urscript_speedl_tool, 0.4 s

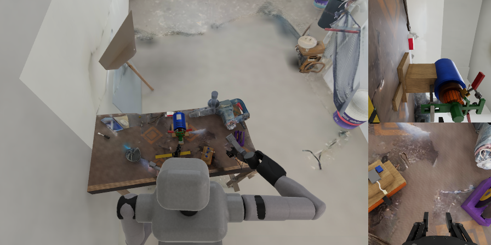R 266 1221 528, -24 79 56, 83 -12 54, 30. L -64 1209 546, 24 0 97, -1 -100 0, 24. Camera 1292, -2 85 52, 100 3 0

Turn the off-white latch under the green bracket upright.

speedl(in_tool([0.013, -0.167, 0.041, 0.84, -0.44, -1.08]), a=5) # right
rq_move(145) # right
speedl(in_tool([-0.001, 0.002, 0.001, 0.00, 0.01, -0.01]), a=5) # left
rq_move(167) # left
